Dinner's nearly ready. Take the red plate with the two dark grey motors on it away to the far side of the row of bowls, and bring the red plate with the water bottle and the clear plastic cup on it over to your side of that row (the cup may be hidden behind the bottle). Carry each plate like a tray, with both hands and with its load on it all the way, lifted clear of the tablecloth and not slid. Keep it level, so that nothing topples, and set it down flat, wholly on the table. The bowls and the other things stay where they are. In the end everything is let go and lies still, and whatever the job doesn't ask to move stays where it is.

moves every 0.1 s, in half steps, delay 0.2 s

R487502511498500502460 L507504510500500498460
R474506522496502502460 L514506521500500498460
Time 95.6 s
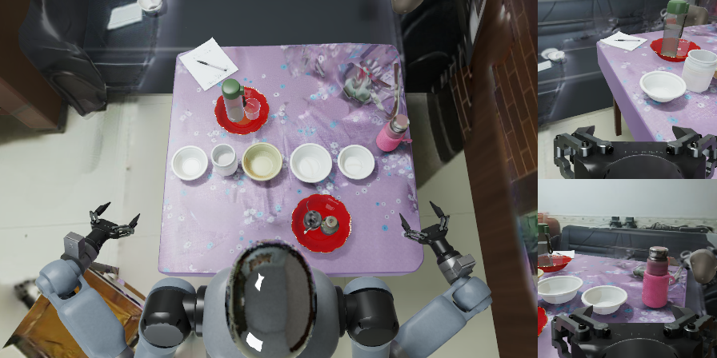C571 R609795329465524590593498537103e564786206 L382800327529556578594500465104e414778199

R441508545492502505460e502486476 L528512546498500496460e477500514
R420508560487502509467e508484475 L537516563498500494466e470502524
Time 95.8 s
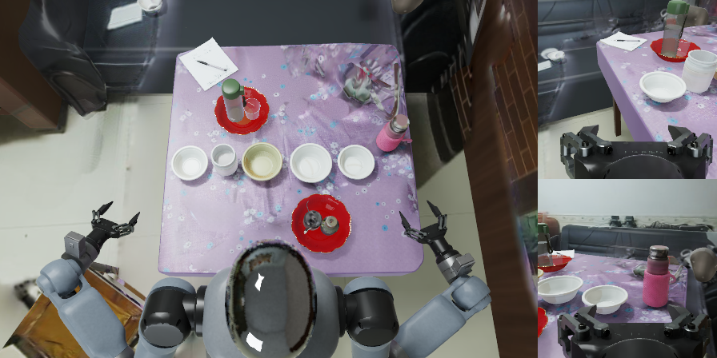C571 R607796331465526590593500536075e563785206 L383800329530555578594499465075e413778200

R401510564481500511480 L550516576497502492478
R399506570481502513489 L550516582497502490489
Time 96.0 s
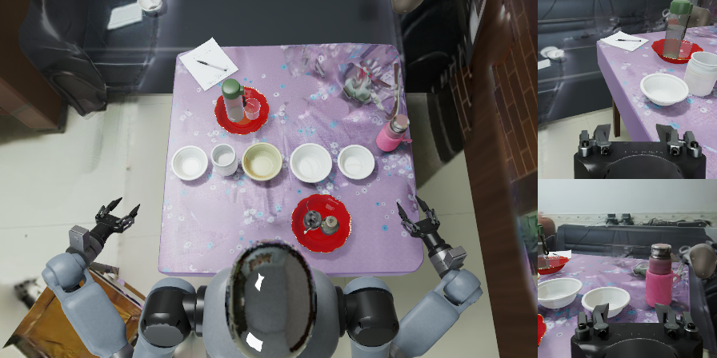C571 R600798337466529590594505534053e563785205 L387802335530556577594497465053e411779203

R395500574481504515500e511506515 L549512589499502490500
R397500572479506516500e524506520 L547514589499500490500
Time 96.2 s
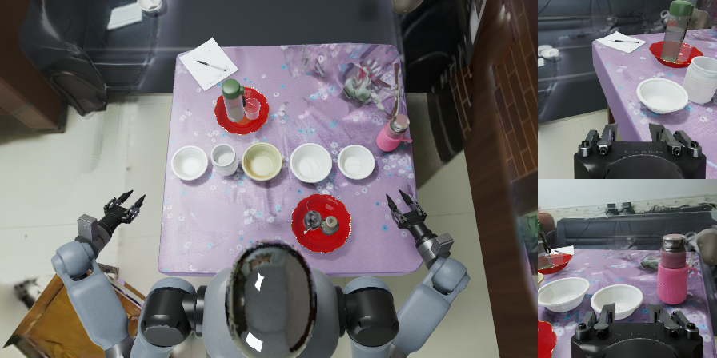C571 R593799342466533588594510533044e563785205 L391803341532556577594494465044e409780206

R393502566477504516500 L547512589497500490500
R393498570477504518500 L547512589497502488500e442490553
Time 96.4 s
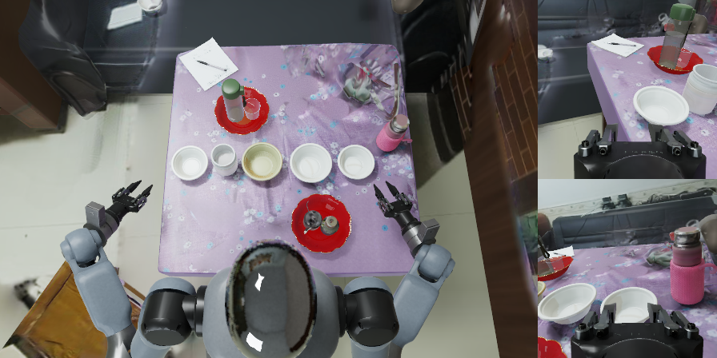C571 R583800350466538586594519528042e564786207 L396805350534555576593491465042e408783213

R397496574475504518500e725418529 L545510589497502486500
R390526562463504517500e744404572 L542520581491502487500
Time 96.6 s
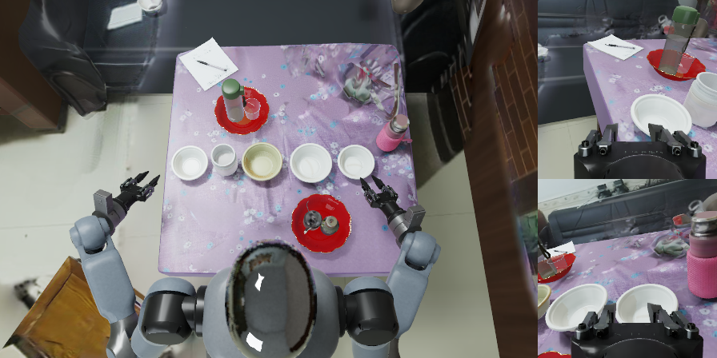C571 R573800357466542584593527525042e569786210 L401805360536554576593486465042e404784220

R372538564455504521500e688432626 L544520583489502483500e409450569
R373534568455504521500e627466663 L543520585489502481500
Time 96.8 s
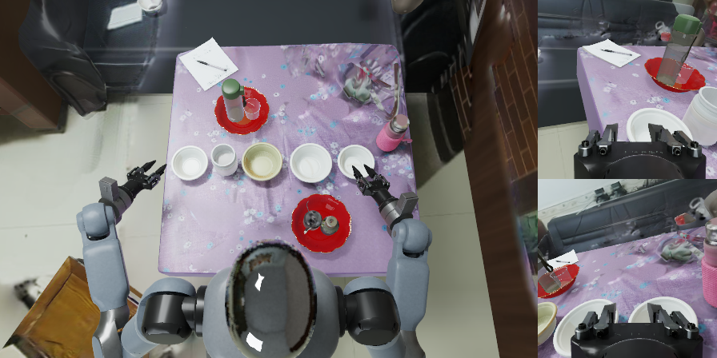C571 R563799365465545582591536520042e590779215 L407806371541552575591479465042e392779226

R381528571459506519500e563498676 L541520585486500479500
R393516572467506519500 L543518585484500475500e450462604
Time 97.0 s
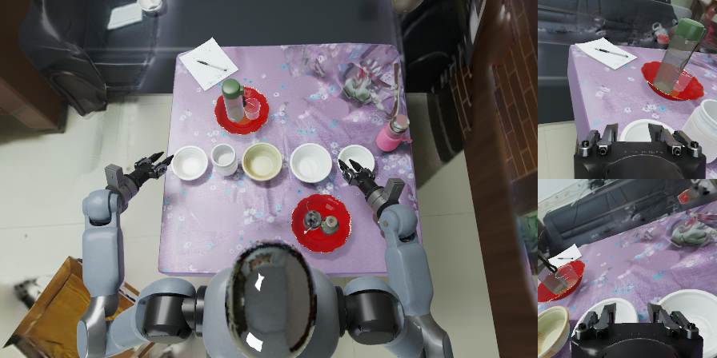C571 R554801370462552577589544514042e600776224 L410807377544552573590473465042e386776232

R399508574471504518500 L539516585484502475500e458460609
R401508574473506520500e454526640 L537520587482502477500
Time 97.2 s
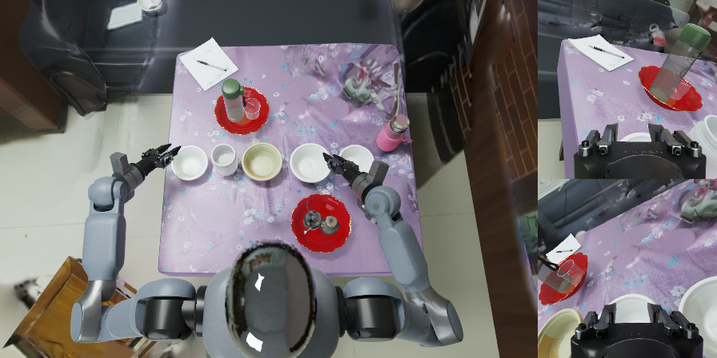C571 R542804377460560570585552505042e605777241 L416809386549551570587463466042e381773242

R410508577475506518500 L537520589482500477500
R407514573475506516500 L537516589484500477500
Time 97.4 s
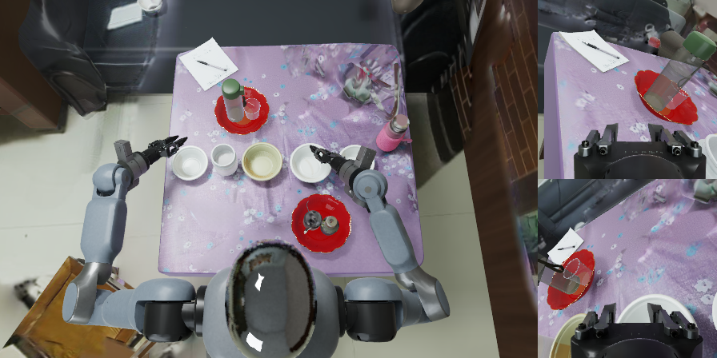C571 R532805383457564564581558497042e600781255 L421810394555550567582453468042e378769253

R407518573477506516500e443498617 L539522587487500481500
R405520573479506516500e452484610 L541522587487498483500
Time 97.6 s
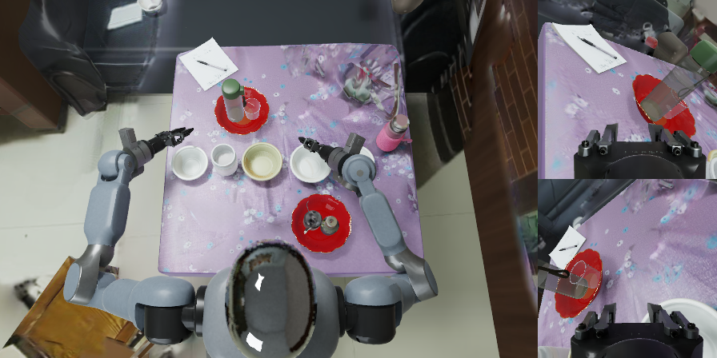C571 R522806390454566559577563490042e594783268 L426811403560549563578444470042e378768265

R421530570481504509500 L542522577489498485500e533484594
R419534566485504509500 L537522567493500488500
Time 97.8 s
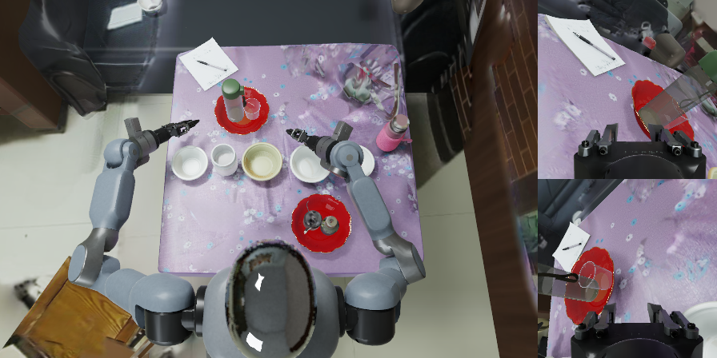C571 R510808399450568554572567482042e586783282 L432814414564547561572436474042e381766278

R446534548490504505500e472478560 L524522546496500496500
R468530530e503472544 L514518529
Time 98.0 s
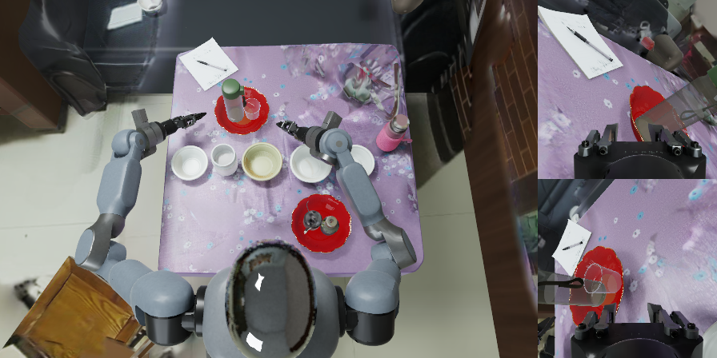C571 R503810404449569551570568479042e582782288 L436815419566546559570433475042e384765285

R495518518 L503508514e499486516
R500508506 L500504506e492486507
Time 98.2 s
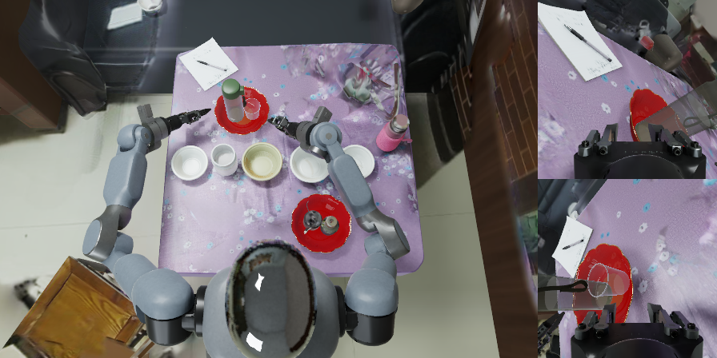C571 R497813408448569550568569476042e579780293 L439817423567546559569432475042e387765290

L494504500
L494502500
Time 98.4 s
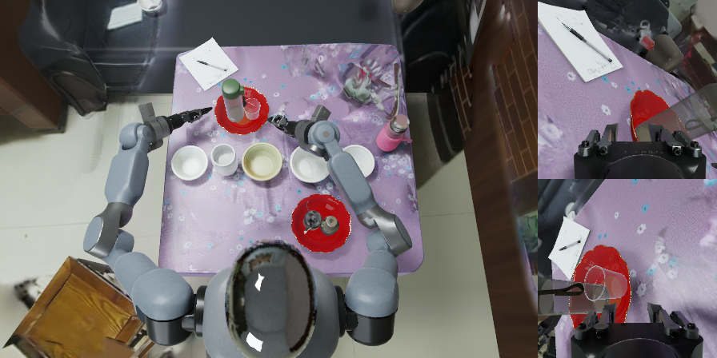C571 R497815409448570549569568476042e580779295 L440817425567546559569432476042e387764291

hold
hold
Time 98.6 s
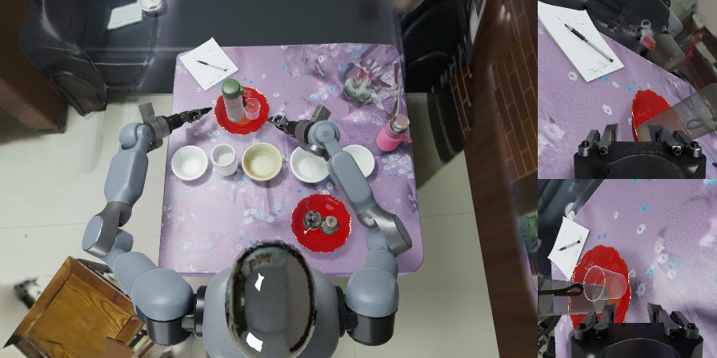C571 R497815409448570549569568476042e580779295 L439818425566546559569432476042e387764292

hold
hold
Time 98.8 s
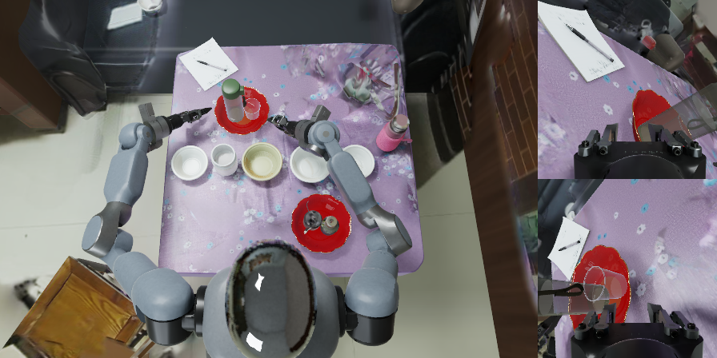C571 R497815410448570549569568476042e580779295 L439818425566546559569432476042e387763291

hold
R495504508 L509502507
R489510513 L517506515502498498500
R480524524504508498500 L534516527504498498500
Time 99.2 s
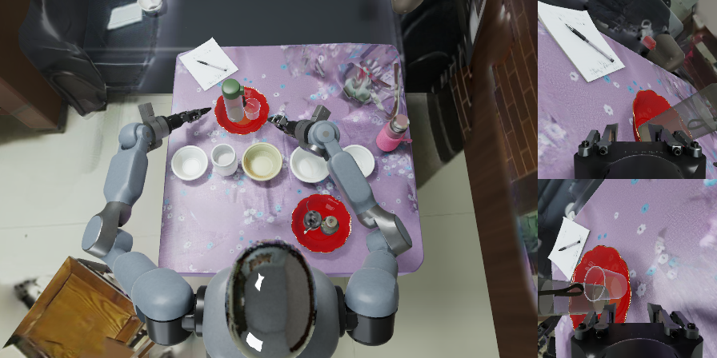C571 R496815410448570550569568476042e580778296 L439818425566546559569432476042e388764292

R472536532510514495500e485496513 L543528537506496498500e530502532
R464544529506508498500e486490523 L547530543e537498543
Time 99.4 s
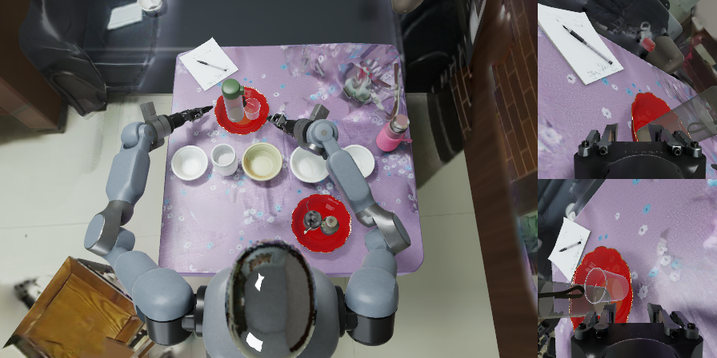C571 R496816412449569551569568475042e579778296 L441818427566545560569432475042e389764293

R472546530 L543534539
R484534527498500500488 L530522532500498500487
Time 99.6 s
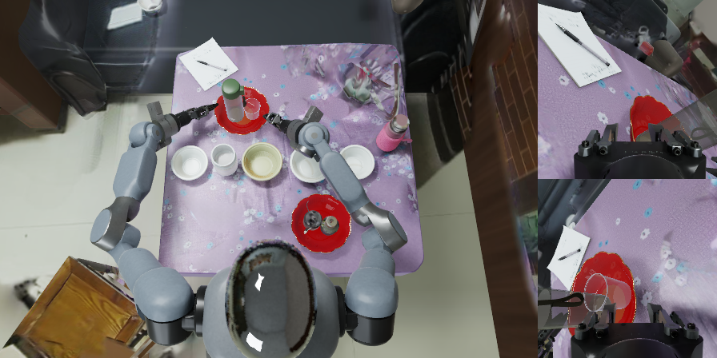C571 R492819415452568555568569475042e577778298 L446821431566543562568432475042e393764297

R487526517498500500488 L518516521500498500487
R499514508500500498475 L505510510500500500475
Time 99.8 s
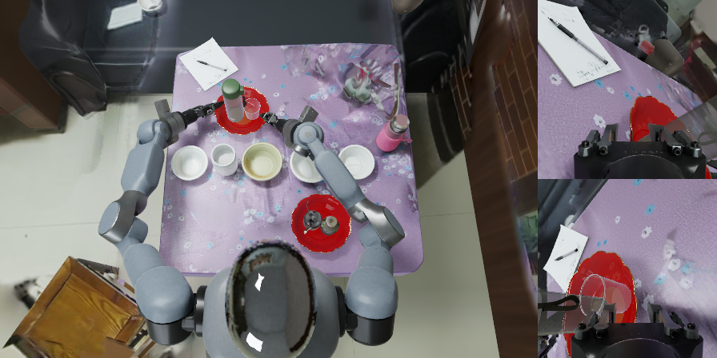C571 R489823418452568556568569475041e575777300 L451823435566543562568432475041e397764301

R498506502500500500481e511488509 L502504504500500500481
R500500500500500500479e515486511 L500502500500500500479e490486505
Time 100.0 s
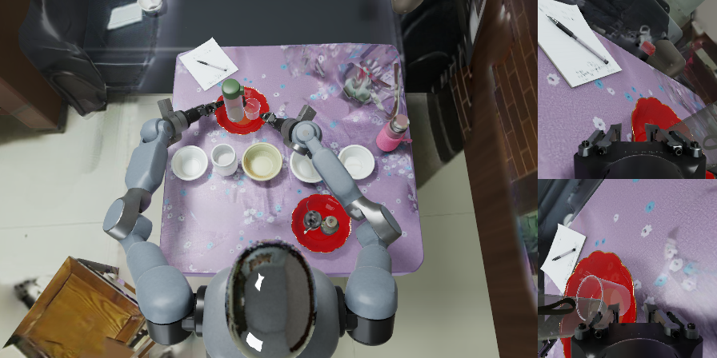C571 R488825420453568556568568475030e573777302 L452825436565543562569432475029e399765303

R504500502500500498488 L502500500500500500488e490486505
R500500500500500500489 L500502500498500502489
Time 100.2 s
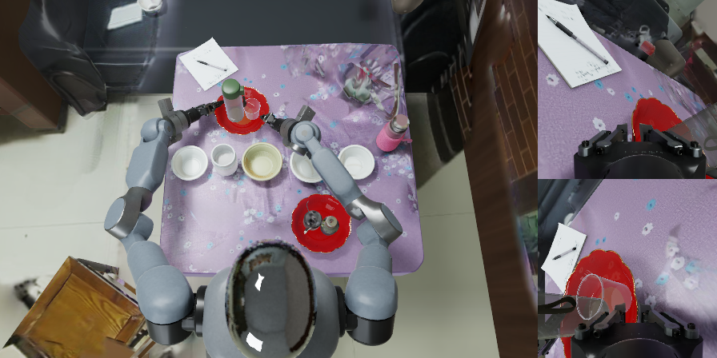C571 R488825420452568556568568475011e574776302 L452825437566542563568431475011e399764304

L500498500500500500494
R500494500 L500494500500500500495
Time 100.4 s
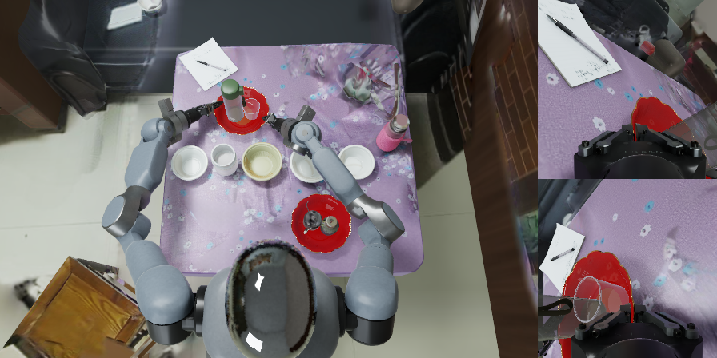C571 R488826420453568556569568475005e575775303 L452825437566543562569432475006e398763304

R500492500e511488507 L502492500500500500495
R500480500e513486509 L502480500
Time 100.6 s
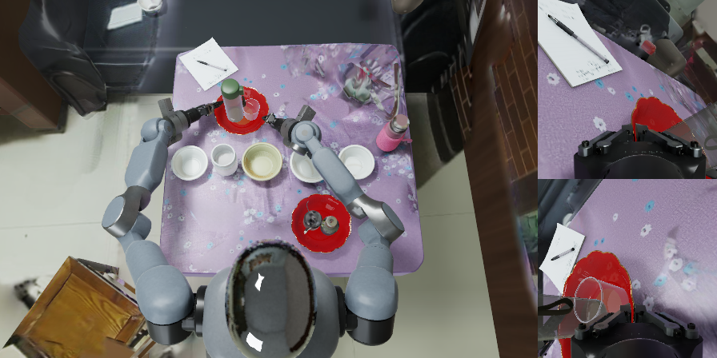C571 R488825420453568556569568475005e575775303 L452825437565543562569432475006e398763304

R500468502 L502468502e478480500
R498474504 L500474504e482480501
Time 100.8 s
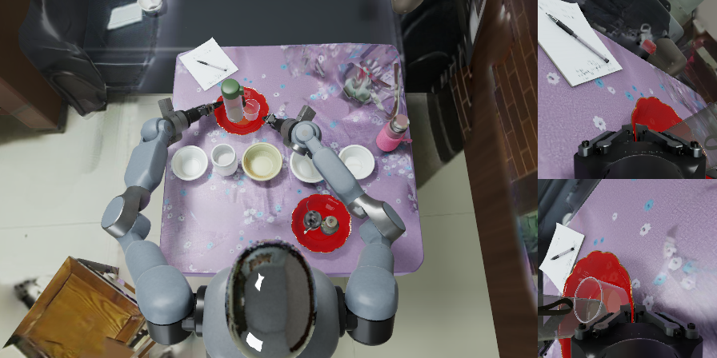C571 R488825419453569555568568474005e575775303 L452825436565544562569432475006e398763304

R498486504 L502486504
R500496502 L502494502
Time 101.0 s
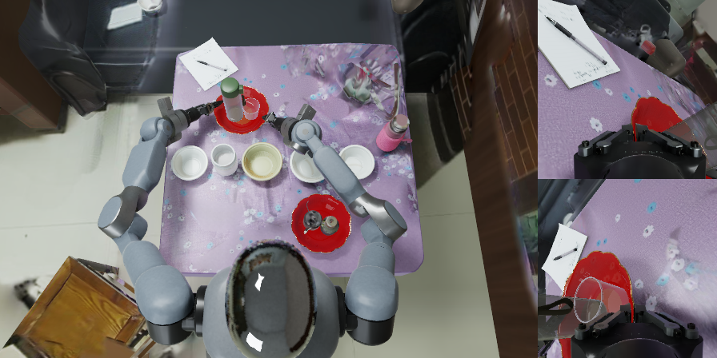C571 R488822420452568555569568475005e576774304 L452822436565544562569432476006e396761303

R500496502 L502494502
R500496502 L502494502
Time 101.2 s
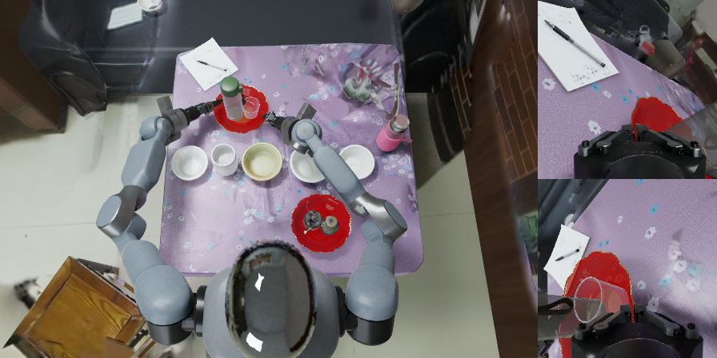C571 R488822420452568555569568475005e576774304 L452822436565544562569432475006e396761304

R500496500 L502494502
L502496502
hold
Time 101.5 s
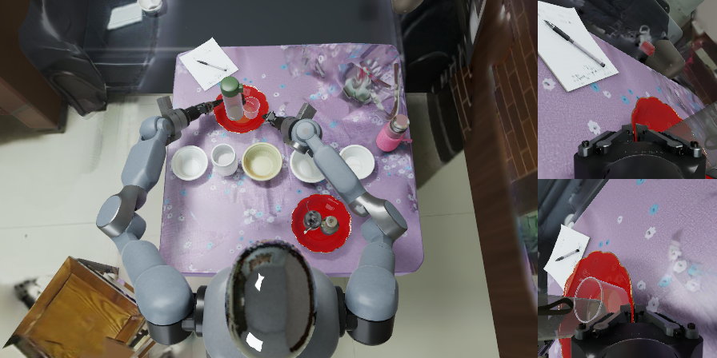C571 R488822420452568555569568475005e576774304 L452822436565543562569432475006e396761304

hold
hold
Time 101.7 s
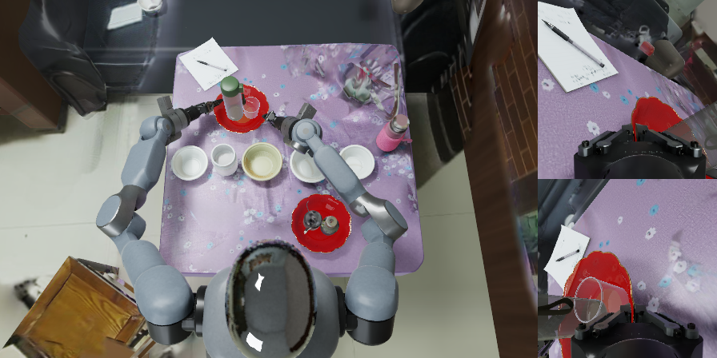C571 R488822420453568556568568475005e576774304 L452822437565543562569432475006e395760304

R498488500 L500488500
R498478500 L500478500
R500456494 L500454494
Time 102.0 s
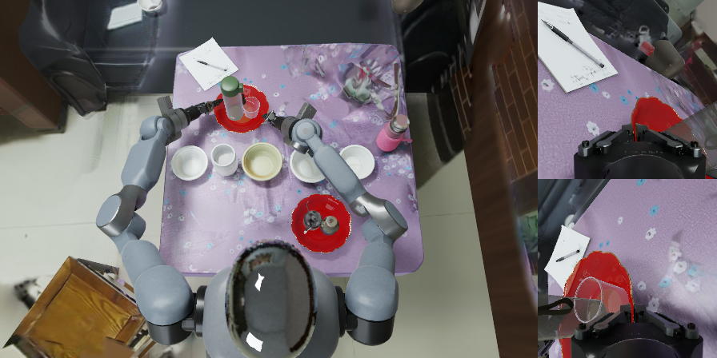C571 R488821420453568556568568475005e577773304 L452821436565543562569432475006e395760304

R499440490 L501440488
R498422476502496500496 L500420472502498500495
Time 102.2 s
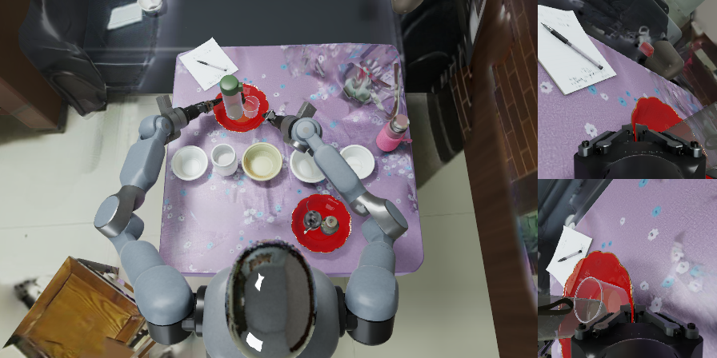C571 R488818419453569555568568474005e577773304 L452818436565544562569432476006e393759302

R499414462 L499412458502496500495e434472449
R498414444500494500496 L499412436502496500495e425466434
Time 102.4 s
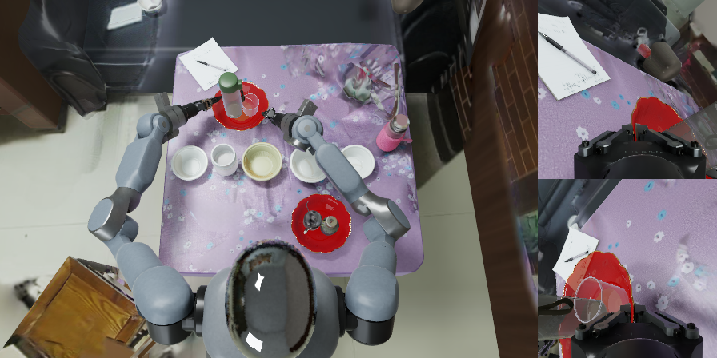C571 R488812418452569555569568474005e578772304 L451813434565544562569432476006e390758300

R497420434500492500496 L498420424502496502495
R498436422502492500496 L499434410502494502495
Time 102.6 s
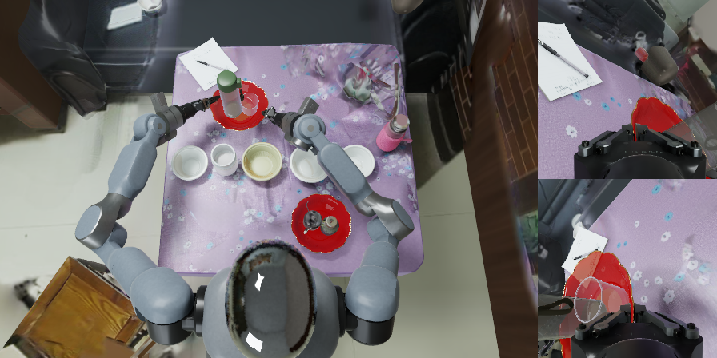C571 R488804413452569554569568475005e581771304 L451804429564544563569431478006e383756294

R497448414502492500496 L499446402502494502495
R495468406500490500496e521520460 L496464392502494502495
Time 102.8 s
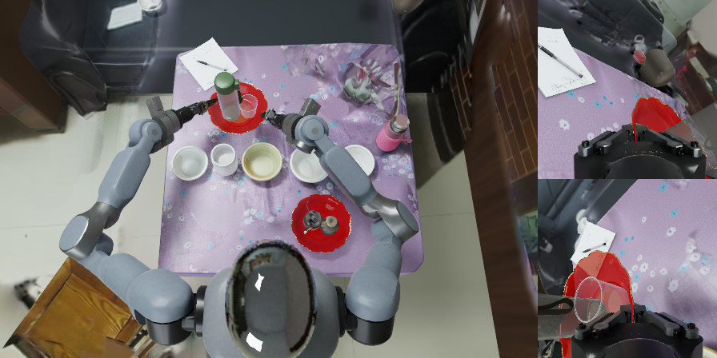C571 R487796406450569553569568477005e584771303 L450796422562543565570431479006e376753286

R493476404502490500496e519522458 L494472392502492500495
R491490402500490500496 L492488388500492500495
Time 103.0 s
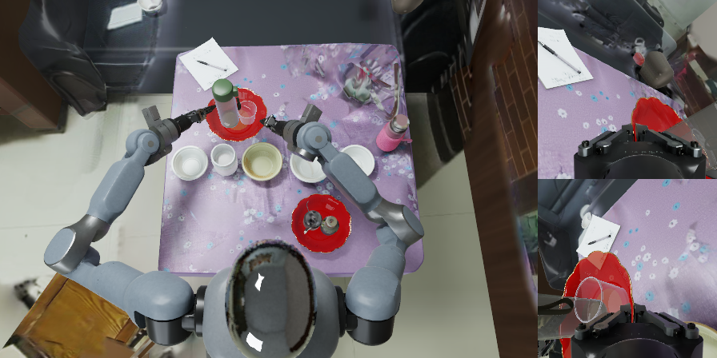C571 R487791398448568552570568479005e587771300 L449792412560543567570431481006e370749277

R491496402500490500496 L492496388500494502495
R486502401500492500496 L487500387500494502495
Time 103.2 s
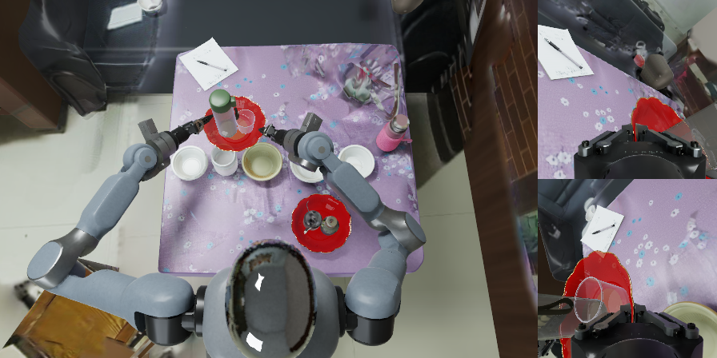C571 R486789388447568550571568482005e589773296 L448790401558543569571431483006e364743268

R486502401500492500496 L487500387500492502495
R484504401500490498496 L483502387500492502495
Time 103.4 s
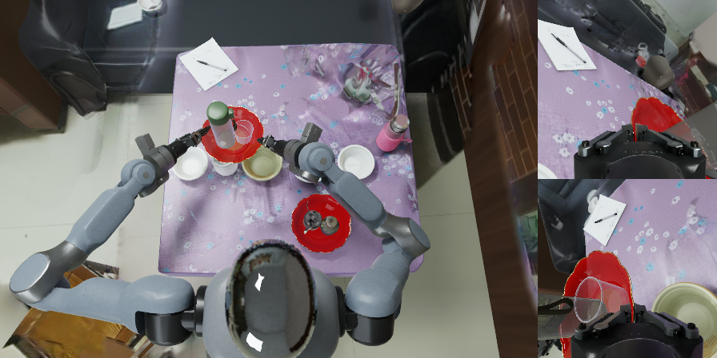C571 R485789378445568548571569485005e591774292 L446789390556543571571431485006e360735260

R482504401500490498496 L483504387498494500495
R478510401500490500496 L479510387498494500495
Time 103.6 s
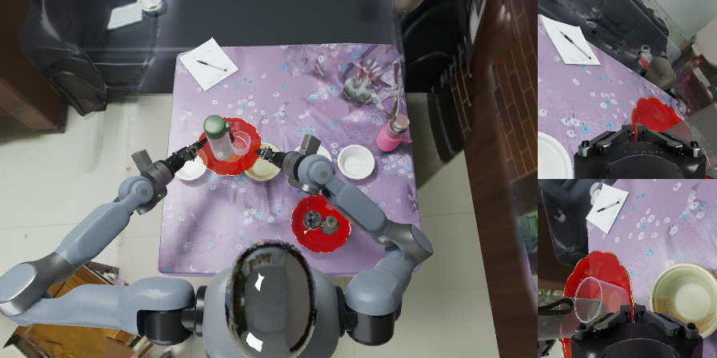C571 R483788369443568547571569487005e593776288 L444789379553543573572432488006e357724253

R479514403500490500496 L480512389498492500495
R477526405498490498496 L478526391498492502495
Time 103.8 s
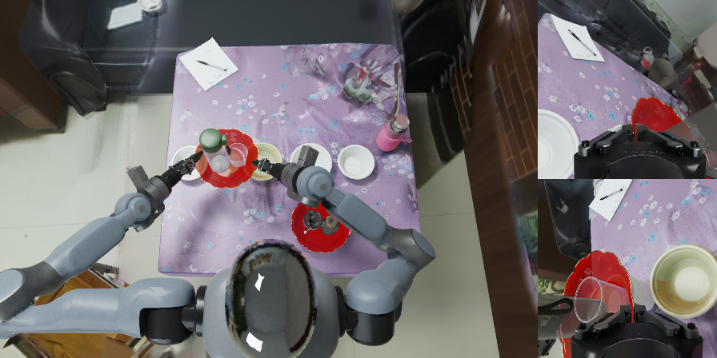C571 R481788359442568545572569489005e595776284 L441789368551542575572431490006e356711248

R475536408498492498496 L476536396498492502495e513422513
R475554414498492498496 L476554400498494500495e508458521
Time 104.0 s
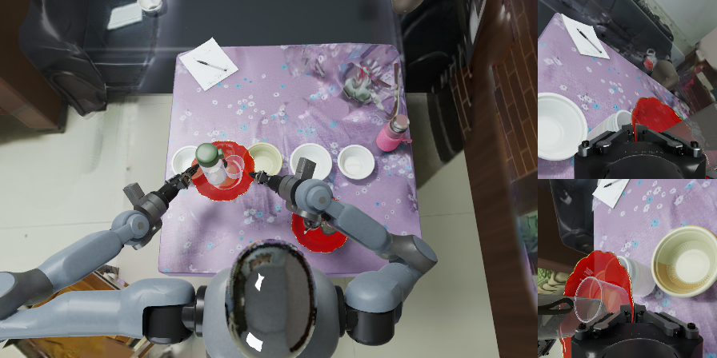C571 R478790348440568543572569493005e596778279 L438790355547542577573432493006e357698247

R476566418498492500496e516508447 L477566405498494500495
R478580427498492500496 L480582417
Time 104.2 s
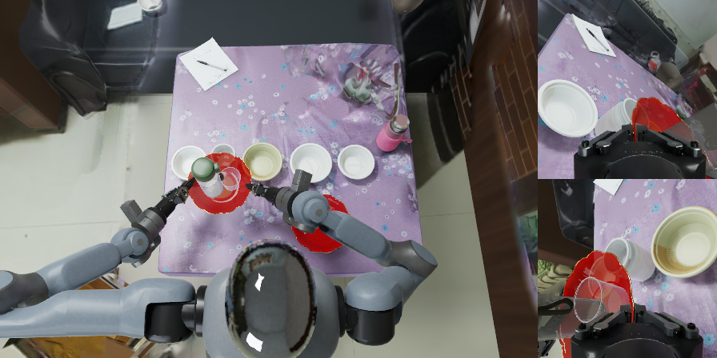C571 R476793341439568542573568494005e597779276 L436793348546542578573432494006e358693248

R483590435498494500496 L483590429496496500495
R488590453 L488590447
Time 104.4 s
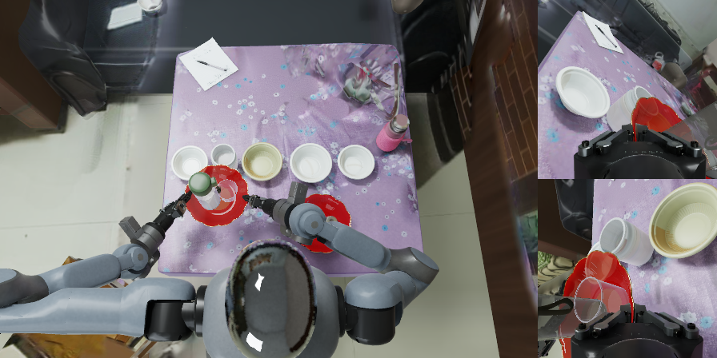C571 R473800334438568540573569496005e598780271 L433800339544542580573432496006e358694249

R491586465496498498496 L491586461
R495570482 L494568478
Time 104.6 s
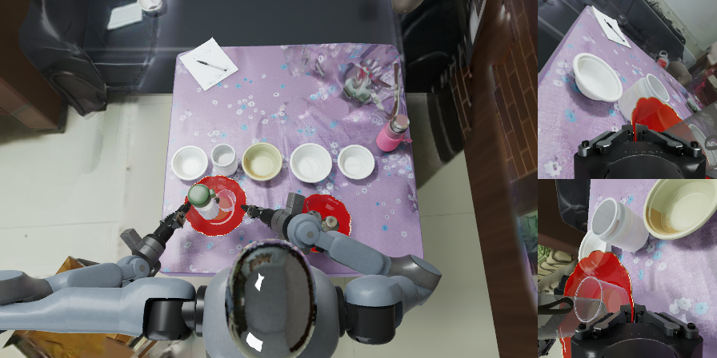C571 R472809328437568539573569498005e600780266 L432808333542543580573432498006e357700250

R497558488e496508470 L497556486
R500540494e496508474 L500538494
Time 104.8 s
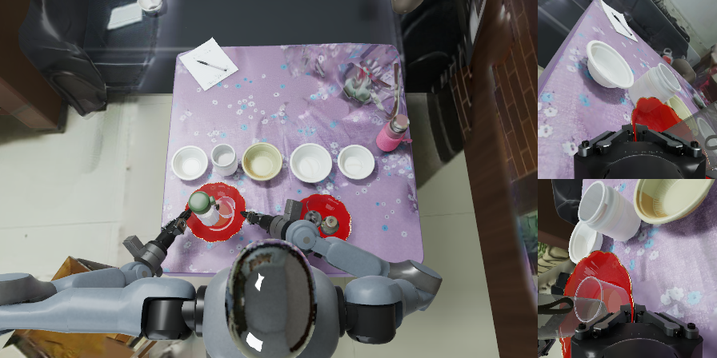C571 R471816326437568538573568498005e600780262 L431816330542543580573432499006e356707249

R500532496 L500528494
R500522498 L500520496
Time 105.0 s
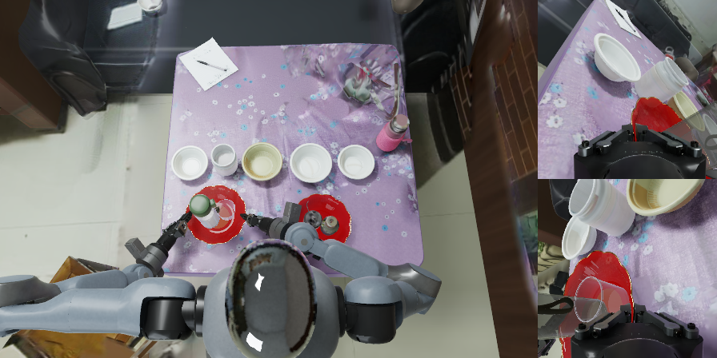C571 R471822325438568538573568497005e600781260 L431822329542543580573432499006e356712249

R502522498 L500520496
R502516498 L502512496
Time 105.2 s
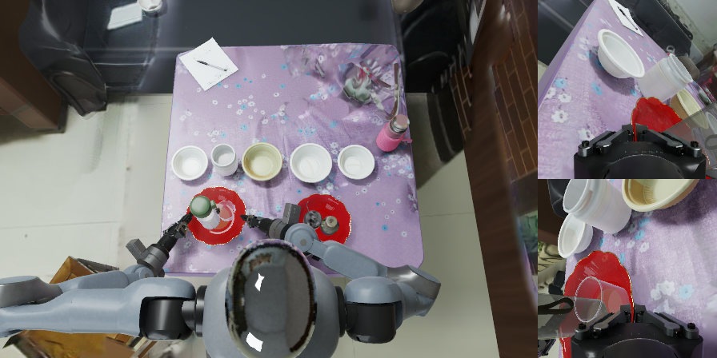C571 R470823325437568538573568497005e600781259 L431824329542543580573432499006e356714249

R502510496 L502506496
R502506498 L502502496
